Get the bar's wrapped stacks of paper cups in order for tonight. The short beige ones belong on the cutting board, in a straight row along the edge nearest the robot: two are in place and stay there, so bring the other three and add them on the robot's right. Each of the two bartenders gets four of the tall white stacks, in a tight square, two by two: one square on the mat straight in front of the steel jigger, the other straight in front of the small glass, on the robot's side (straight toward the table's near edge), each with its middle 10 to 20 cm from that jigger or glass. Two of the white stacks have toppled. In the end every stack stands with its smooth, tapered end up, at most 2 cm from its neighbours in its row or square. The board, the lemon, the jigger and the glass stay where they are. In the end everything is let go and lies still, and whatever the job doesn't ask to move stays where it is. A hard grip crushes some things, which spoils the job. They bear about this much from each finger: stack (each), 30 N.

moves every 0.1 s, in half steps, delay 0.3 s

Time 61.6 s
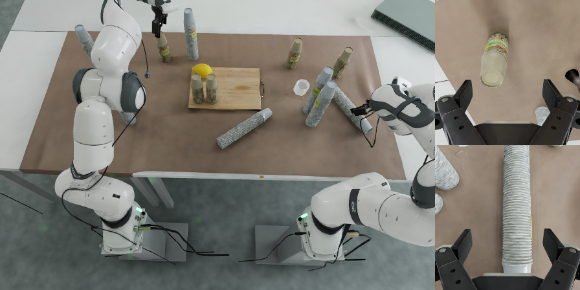C564 R644759423473585545587501549084e629652294 L435732504481598505474500403083e416680386

R521510518 L503542527501504513500
R519508519 L502538525503502512500
R518506517 L500534522502502511500
R518506517 L500534519502502511500
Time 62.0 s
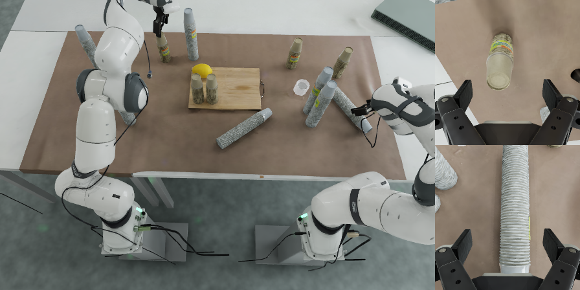C564 R645760424473585545587502550084e631652295 L436734506480598506472500404083e417683388

R517508515 L498532518502500511500
R516508514 L499534517502500511500
R511506510 L501532516501500509500
R506504506 L503526512502500506500
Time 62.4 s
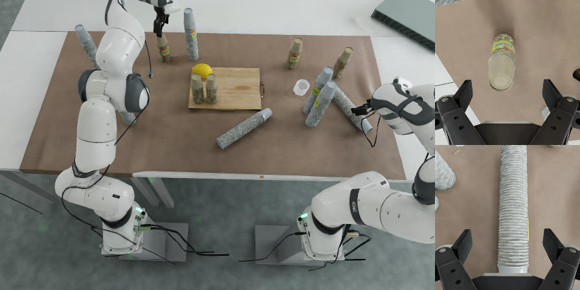C564 R646760424473585545587501549084e631652296 L436734507480598507472500404083e418684389

L501514509
L498502504
R498496497 L497492502
R498496497 L497490499
